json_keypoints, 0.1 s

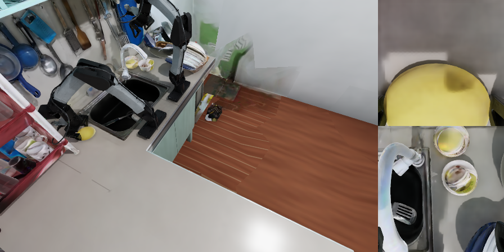R 269 -202 453, 44 -1 -90, -1 -100 0, 98. L 315 380 146, 2 1 -100, 42 -91 0, 89. Camera -467 617 962, 27 -53 -80, -89 -46 0
{"right": {"points": [216.6, -201.0, 560.5, 269.8, -142.9, 452.4, 268.5, -261.1, 452.9]}, "left": {"points": [313.4, 379.3, 266.1, 338.0, 330.5, 146.1, 292.7, 429.8, 146.1]}}

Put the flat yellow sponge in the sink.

{"right": {"points": [216.6, -201.0, 560.6, 269.9, -142.9, 452.6, 268.5, -261.1, 453.0]}, "left": {"points": [310.6, 376.5, 277.1, 332.9, 329.9, 157.1, 289.9, 423.8, 157.0]}}
